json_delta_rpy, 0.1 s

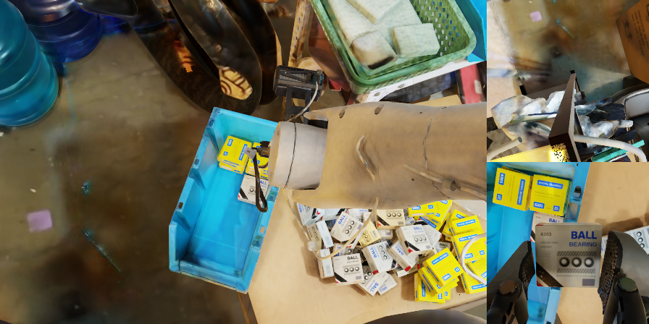R 491 -133 174, 41 -7 -91, -36 -93 -9, 51. L 461 341 474, 54 -14 -83, -29 -96 -3, 121. Camera 186 27 1016, 34 -9 -94, -26 -96 0

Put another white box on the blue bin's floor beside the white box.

{"right": {"position": {"x": 2.7, "y": 14.8, "z": -2.0}, "rotation": {"roll": 0.8, "pitch": -1.3, "yaw": -1.7}, "grip": 0.08}}
